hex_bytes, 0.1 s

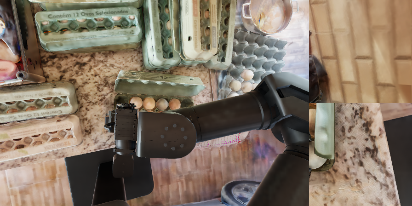R 32 633 -69, 1 100 -1, -100 1 5, 38. L -433 407 118, 16 25 95, 99 1 -17, 95. Camera 694, 23 97 -4, 97 -23 0

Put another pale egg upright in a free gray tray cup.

7EC8097DE800800800ADD800800800800800800000
